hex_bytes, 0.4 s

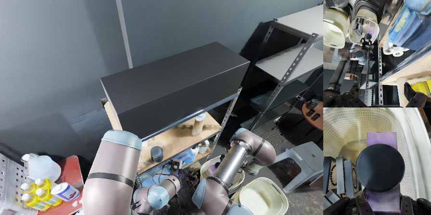R 543 1514 601, -25 96 -9, -32 0 95, 55. L 140 895 346, 57 54 62, -73 -1 68, 87. Camera 989, -1 75 66, 100 2 0

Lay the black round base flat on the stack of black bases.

8127FB7AC800800800D6E800800800800800800008
